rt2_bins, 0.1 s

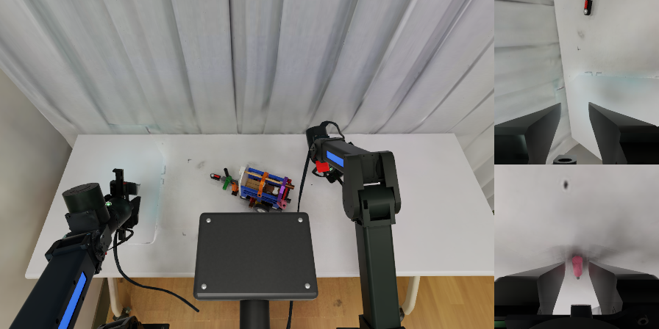R 514 -271 12, 24 -44 -86, 88 47 0, 29. L 325 286 212, 75 -8 -65, -64 9 -76, 31. Camera 21 13 852, 52 1 -85, 2 -100 0

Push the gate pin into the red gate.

0 128 128 128 128 128 128 255 128 128 128 128 128 128 161
